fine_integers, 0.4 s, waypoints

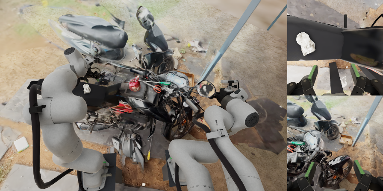R 352 -499 1185, 83 2 -56, 1 -100 -1, 91. L 591 328 1018, 8 -11 -99, -1 -99 11, 81. Camera -142 -29 1981, 51 -3 -86, -6 -100 0
35211,-49863,118516,-27624,-91,-14652,9055,59088,32844,101843,30278,-57,1283,8053

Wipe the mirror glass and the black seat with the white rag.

35212,-49863,118520,-27624,-90,-14653,9057,61580,40267,95771,29404,2971,2060,8026
